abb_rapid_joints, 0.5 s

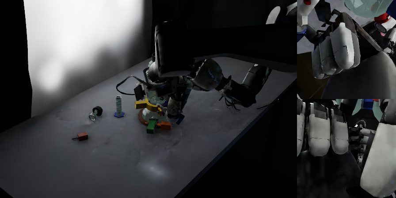R joints -59 -95 72 -6 92 -146, 430 -5 152, 81 46 -38, -9 -53 -84, 31, tips 44 102 68, 46 45 74, 27 74 5, 40 74 -9, 51 73 -27. L joints 38 -54 56 80 -28 13, 343 119 79, -47 -13 -87, 32 -95 -3, 34, tips 35 -103 70, 35 -42 72, 12 -75 5, 24 -76 -10, 38 -77 -26. Camera -248 942 737, 56 -66 -51, -76 -65 0
T_ROB_R: MoveAbsJ [-59.2,-94.9,71.6,-6.5,91.5,-145.7], vmax, fine, tool0;
T_ROB_R: g_MoveTo 30.6;
T_ROB_R: Set_thumb [43.6,101.6,68.4];
T_ROB_R: Set_index [45.6,44.9,74.0];
T_ROB_R: Set_middle [26.9,74.4,4.5];
T_ROB_R: Set_ring [40.3,74.3,-8.8];
T_ROB_R: Set_little [51.3,72.9,-27.1];
T_ROB_L: MoveAbsJ [38.0,-54.2,56.2,79.8,-27.7,12.8], vmax, fine, tool0;
T_ROB_L: g_MoveTo 34.2;
T_ROB_L: Set_thumb [35.3,-102.6,69.6];
T_ROB_L: Set_index [35.1,-42.3,71.7];
T_ROB_L: Set_middle [12.3,-74.6,4.9];
T_ROB_L: Set_ring [24.2,-76.4,-9.7];
T_ROB_L: Set_little [38.0,-77.5,-25.8];

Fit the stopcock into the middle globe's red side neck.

T_ROB_R: MoveAbsJ [-59.0,-94.7,71.2,-6.5,90.2,-144.9], vmax, fine, tool0;
T_ROB_R: g_MoveTo 0.0;
T_ROB_R: Set_thumb [43.6,101.7,68.4];
T_ROB_R: Set_ring [40.3,74.3,-8.9];
T_ROB_L: g_MoveTo 0.0;
T_ROB_L: Set_thumb [35.3,-102.8,69.6];
T_ROB_L: Set_little [37.9,-77.4,-25.9];
